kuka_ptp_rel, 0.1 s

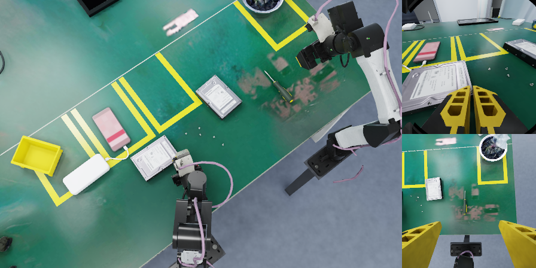R joints -13 77 97 -84 -7 -10, 270 -353 300, 46 2 -89, -1 -100 -3, 94. L joints -40 99 12 63 -24 -11, 304 139 43, 90 -24 -37, -25 -97 2, 4. Camera -20 297 1413, 24 -18 -95, -60 -80 0

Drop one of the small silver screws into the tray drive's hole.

L: PTP_REL {A1 0.05, A2 -0.68, A3 0.14, A4 -1.27, A5 0.01, A6 -0.07}
L: GRIP(0.0)
